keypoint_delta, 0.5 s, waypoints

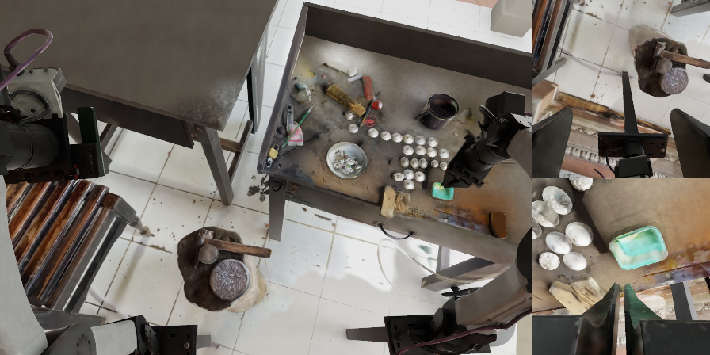R 435 771 331, 4 98 17, 77 7 -63, 4. L -308 515 245, -2 87 49, 100 -1 7, 87. Camera 839, 0 91 40, 100 0 0

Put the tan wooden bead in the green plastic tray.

R511522505510502490506498499 L500500500
